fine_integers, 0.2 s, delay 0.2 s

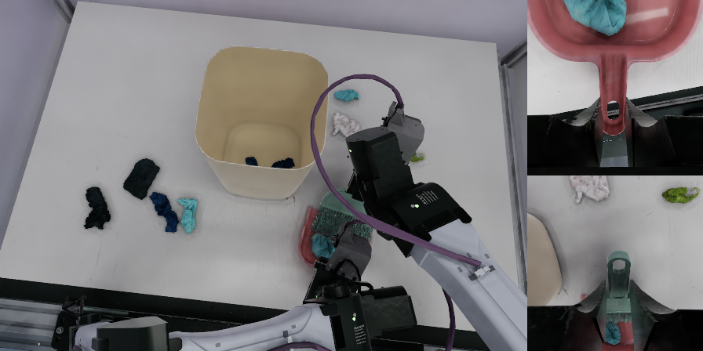R 349 -170 117, 60 -15 -79, -23 -97 0, 23. L 123 -109 46, 30 -7 -95, -25 -97 -1, 26. Camera 153 16 746, 28 2 -96, 11 -99 2
34892,-16983,11666,28768,-3396,9904,2350,12346,-10922,4567,30506,-3853,4830,2615

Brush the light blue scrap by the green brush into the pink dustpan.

38837,-18182,17022,28656,-3788,9935,0,12349,-10924,4569,30505,-3852,4833,0
